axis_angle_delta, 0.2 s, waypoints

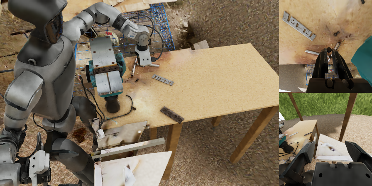R 168 -285 226, 90 36 -25, 36 -93 -5, 80. L 250 303 80, 0 -2 -100, -93 -37 1, 12. Camera 394 -490 849, -12 62 -77, 98 18 -1

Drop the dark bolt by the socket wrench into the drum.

right position: 0.0 0.0 0.0; rotation: -0.44 -0.23 0.87 0.1
left position: -1.7 -3.4 5.4; rotation: -0.84 -0.26 -0.48 21.7; gripper: 0.0
